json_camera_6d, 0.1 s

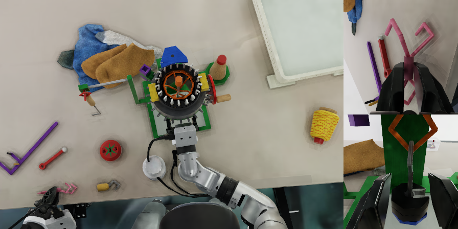R 16 -28 894, -17 -97 20, 99 -17 1, 40. L -294 195 885, 18 -64 75, 17 77 62, 10. Camera 927, 0 -26 -96
{"right": {"position": [0.016, -0.028, 0.894], "rotation": [-0.019, -0.202, -0.979, 0.986, -0.167, 0.015], "gripper": 0.040}, "left": {"position": [-0.294, 0.195, 0.885], "rotation": [0.970, -0.015, -0.242, 0.166, 0.768, 0.619], "gripper": 0.010}}

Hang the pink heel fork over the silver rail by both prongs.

{"right": {"position": [0.016, -0.025, 0.893], "rotation": [-0.020, -0.204, -0.979, 0.986, -0.166, 0.015], "gripper": 0.043}, "left": {"position": [-0.294, 0.195, 0.885], "rotation": [0.970, -0.015, -0.241, 0.166, 0.768, 0.618], "gripper": 0.000}}
